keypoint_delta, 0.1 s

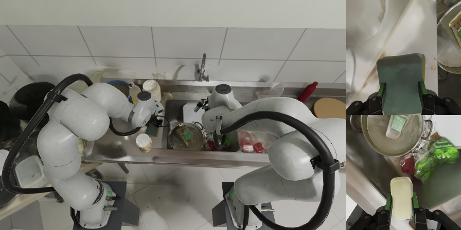R 205 1000 538, 1 100 0, 56 0 83, 35. L -152 1112 599, 1 100 2, 98 -1 -18, 56. Camera 1129, -2 85 53, 100 2 0

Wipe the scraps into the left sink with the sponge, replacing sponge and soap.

R500500500520500529481500471 L527524490457500495539500490
